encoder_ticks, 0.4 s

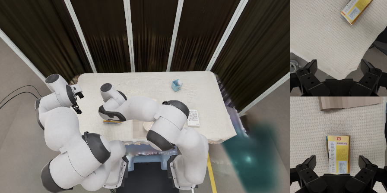R joints 73 22 -19 -112 10 133 98, 353 254 156, 0 1 -100, -100 8 0, 85. L joints 24 -27 12 -148 7 121 39, 315 485 284, 0 0 -100, -79 -61 0, 85. Camera -141 14 1206, 51 1 -86, 2 -100 0
2877,2303,1834,771,2159,3565,3163,85,2319,1743,2188,366,2123,3430,2490,85

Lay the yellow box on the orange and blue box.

2880,2285,1830,756,2149,3560,3164,85,2319,1743,2188,366,2123,3430,2490,85
